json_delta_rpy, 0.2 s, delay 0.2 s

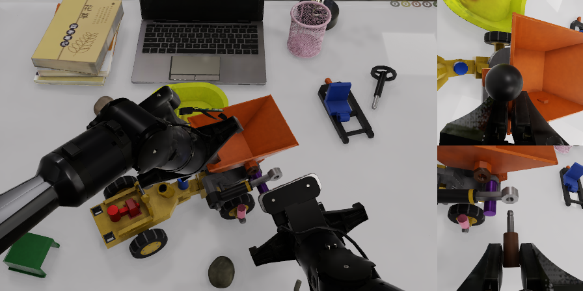R 290 -154 124, 74 7 -67, 31 -92 23, 15. L 364 -24 161, 40 -34 -85, 29 -83 47, 3. Camera 6 -37 726, 56 -1 -83, -1 -100 0

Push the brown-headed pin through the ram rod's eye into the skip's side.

{"right": {"position": {"x": 2.6, "y": 1.3, "z": -0.3}, "grip": 0.00}, "left": {"grip": 0.00}}
